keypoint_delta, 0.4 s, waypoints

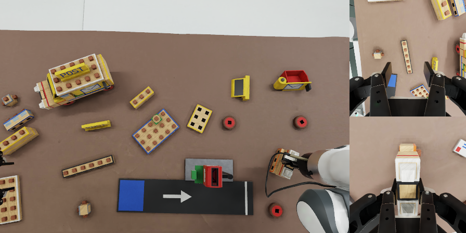R 415 783 -41, 1 100 0, 91 -1 -41, 32. L -399 585 -61, 0 100 -1, -12 1 99, 57. Camera 878, 2 99 15, 100 -2 0

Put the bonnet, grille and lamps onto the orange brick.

R502507503527500485470500511 L500500500500500504501500495
